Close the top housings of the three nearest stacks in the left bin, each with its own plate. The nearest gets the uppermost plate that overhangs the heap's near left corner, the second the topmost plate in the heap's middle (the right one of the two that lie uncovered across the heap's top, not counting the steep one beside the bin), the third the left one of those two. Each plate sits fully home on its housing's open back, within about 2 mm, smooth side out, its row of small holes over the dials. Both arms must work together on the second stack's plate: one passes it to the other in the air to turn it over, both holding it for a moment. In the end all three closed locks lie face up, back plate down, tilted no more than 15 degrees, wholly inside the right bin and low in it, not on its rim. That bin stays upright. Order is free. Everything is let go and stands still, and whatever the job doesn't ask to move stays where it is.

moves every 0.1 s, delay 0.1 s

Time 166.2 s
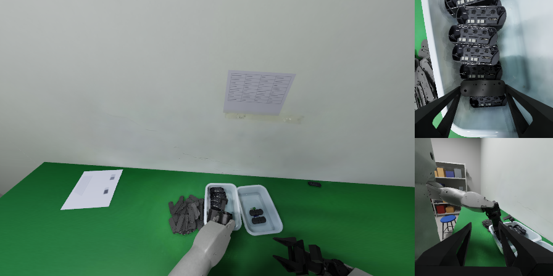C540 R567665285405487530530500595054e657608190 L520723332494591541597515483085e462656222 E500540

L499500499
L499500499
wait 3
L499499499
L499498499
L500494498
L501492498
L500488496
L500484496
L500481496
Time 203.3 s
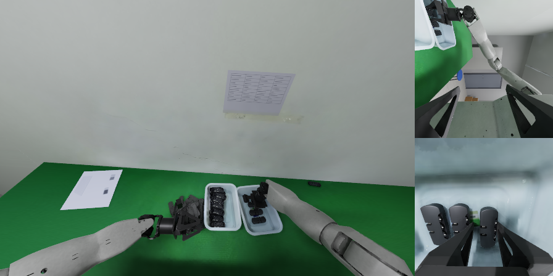C540 R582736355487599499492500600045e616631263 L497659300600500500500400501090e374605234 E500540

R500496502
R500496502
R500497502
R500498501
R500487501
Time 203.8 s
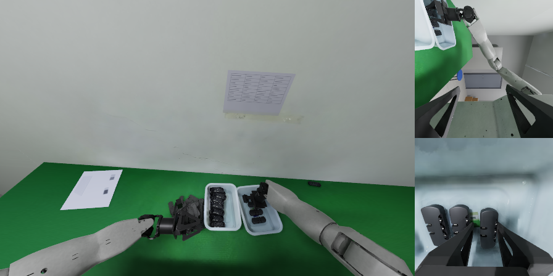C540 R581736355487599499491500600045e616631263 L496659300600500500500400501090e374605234 E500540

R501476500
R502461501
R506454501
R506450501
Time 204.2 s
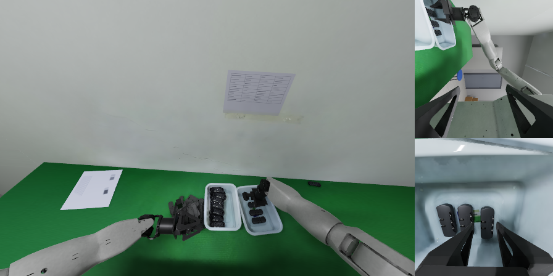C540 R580726354486599498491500600045e621629261 L496659300600500500500400501090e374605234 E500540

R505450500
R503457501
R503464503e518483503
R502480502e510488504
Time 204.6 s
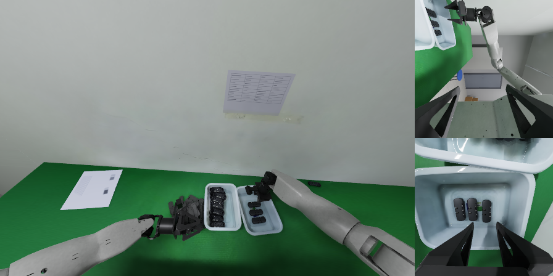C540 R580709355486599499491500600045e630624260 L496659300600500500500400501090e374605234 E500540

R504490503
R502497501
R501500498
hold
